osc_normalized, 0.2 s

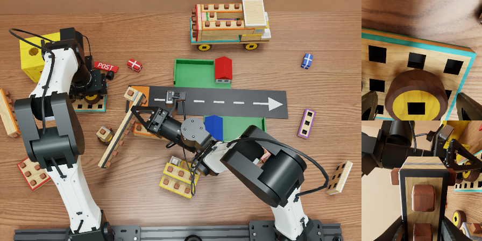R 325 150 141, 51 86 0, 15 -8 -99, 31. L 427 308 35, 0 0 -100, 15 -99 0, 74. Camera 18 44 908, 34 -2 -94, -3 -100 1

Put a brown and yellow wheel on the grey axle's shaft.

[0.000, 0.000, 0.000, 0.000, 0.000, 0.000, 0.62, 0.000, 0.000, 0.004, 0.000, 0.000, 0.000, -0.58]
